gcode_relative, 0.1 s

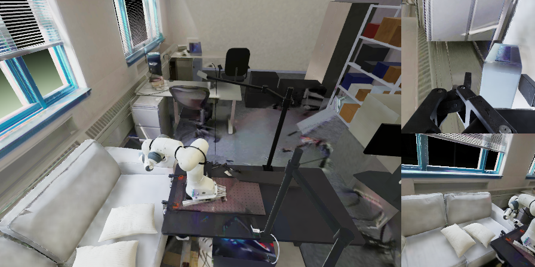R 554 -574 163, 35 -89 -30, -11 27 -95, 59. Camera -103 888 1506, 6 -81 -59, -100 -7 0

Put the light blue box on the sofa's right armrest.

G91 G1 X0.1 Y0.7 Z0.2 A0.0 B0.0 C0.0 S58.2
